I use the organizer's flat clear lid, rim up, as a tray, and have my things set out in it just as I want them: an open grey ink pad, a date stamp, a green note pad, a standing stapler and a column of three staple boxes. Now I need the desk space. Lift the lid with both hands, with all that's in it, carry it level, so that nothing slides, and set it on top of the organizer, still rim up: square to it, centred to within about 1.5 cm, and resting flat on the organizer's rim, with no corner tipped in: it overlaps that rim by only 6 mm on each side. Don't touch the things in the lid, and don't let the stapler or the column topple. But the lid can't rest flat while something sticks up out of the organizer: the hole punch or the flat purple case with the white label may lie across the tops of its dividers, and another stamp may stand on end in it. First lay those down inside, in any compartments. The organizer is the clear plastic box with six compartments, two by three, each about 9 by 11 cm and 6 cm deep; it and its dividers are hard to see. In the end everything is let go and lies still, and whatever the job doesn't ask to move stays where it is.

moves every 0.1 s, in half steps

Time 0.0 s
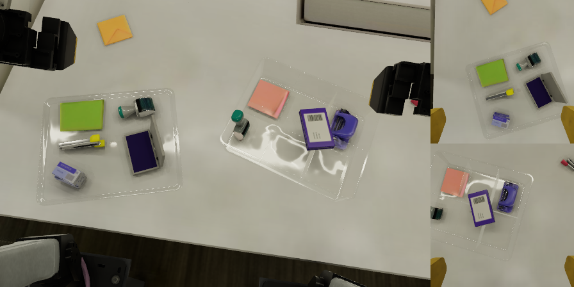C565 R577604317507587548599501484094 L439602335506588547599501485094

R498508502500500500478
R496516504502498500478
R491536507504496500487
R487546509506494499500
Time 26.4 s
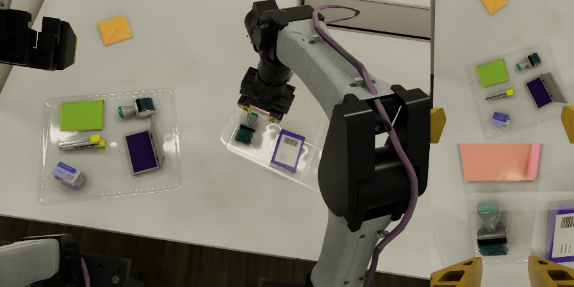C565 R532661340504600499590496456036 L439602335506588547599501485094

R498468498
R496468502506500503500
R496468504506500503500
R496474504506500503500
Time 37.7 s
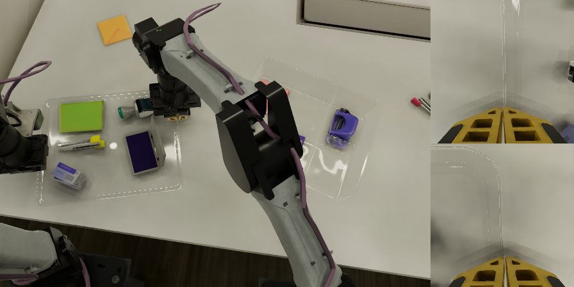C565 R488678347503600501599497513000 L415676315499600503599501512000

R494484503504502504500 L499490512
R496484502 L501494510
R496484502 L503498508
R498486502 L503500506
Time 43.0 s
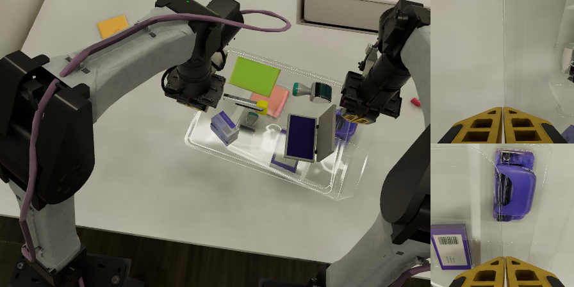C565 R579652334503600502593497464000 L500654342503600506593499463001

R570530495498508502500 L578514519500508504500
R562532498498506502500 L572518515498508504500
R544532500 L551518509
R534538503494502505500 L543522506498502504500
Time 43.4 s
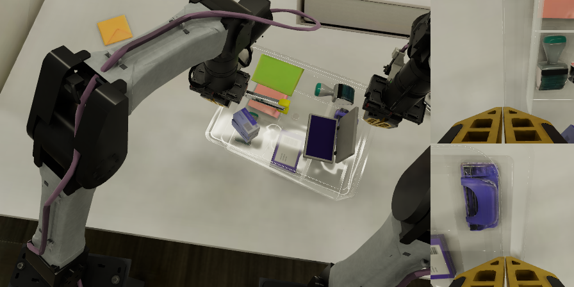C565 R589653333504600504591498458000 L510655345503600506591499458001

R528544501494500505500 L535526505
R528544501494502505500 L537526505498502504500
R524542502494502505500 L533524505
R518542500492500505500 L526524502
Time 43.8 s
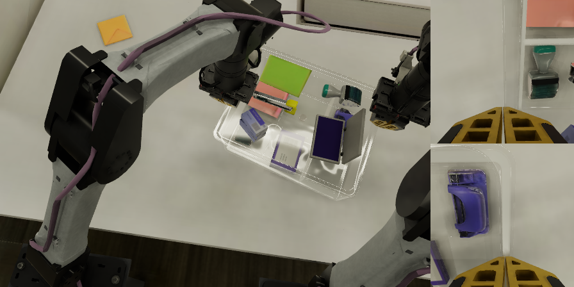C565 R593654333505600505590498457000 L514656346504600506590499457001

R514546501492500505500 L522526500
R514548499492500505500 L522528500498500504500
R514546499492502505500 L522528502
R514548497492502505500 L520528500
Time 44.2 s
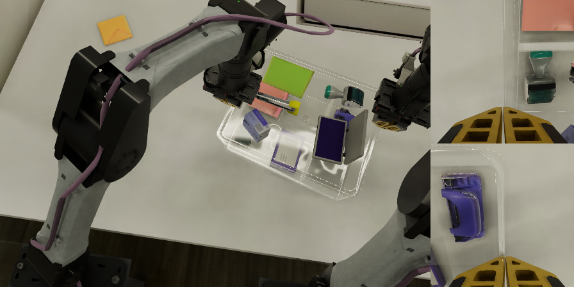C565 R594655333505600505590498457000 L516658347504600505590499456001

R512550497492502505500 L520530500498502504500
R510548497490500505500 L516526498
R506544497492500505500 L514522499
R504540498492500505500 L512520499
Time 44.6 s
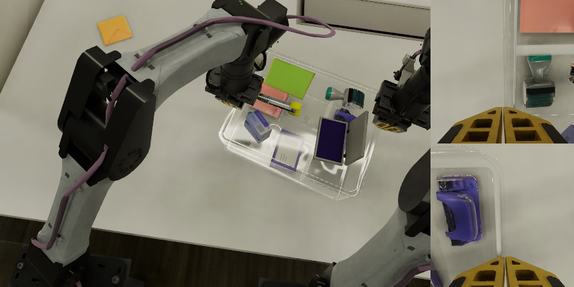C565 R595657333505600505590498457000 L517659347503600505590499456001

R504538496492500505500 L512516499
R504538496492500505500 L510516499
R504538496492500505500 L510516497
R502534496492500505500 L508514497
